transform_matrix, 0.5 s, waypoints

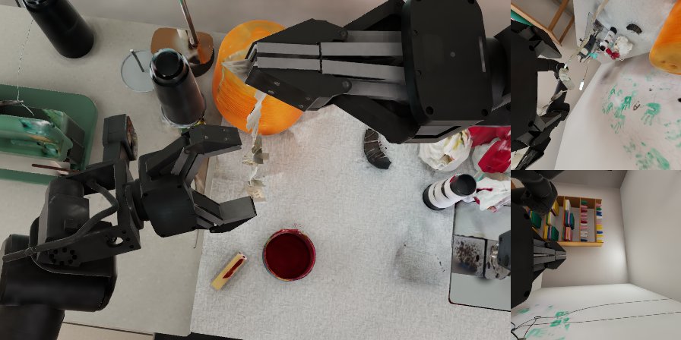R 336 44 660, -17 96 20, 99 17 0, 3. L 328 53 372, 37 -93 0, 49 20 85, 103. Camera 211 39 970, 20 3 -98, 13 -99 0
right matrix: 0.033 0.985 -0.169 0.336 -0.200 0.172 0.964 0.044 0.979 0.002 0.203 0.660; gripper: 0.003
left matrix: 0.787 0.492 0.372 0.328 0.315 0.198 -0.928 0.053 -0.531 0.848 0.001 0.372; gripper: 0.103

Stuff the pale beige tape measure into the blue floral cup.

right matrix: 0.033 0.985 -0.169 0.336 -0.199 0.172 0.965 0.044 0.979 0.001 0.202 0.660; gripper: 0.000
left matrix: 0.789 0.490 0.370 0.338 0.311 0.200 -0.929 0.025 -0.530 0.848 0.005 0.373
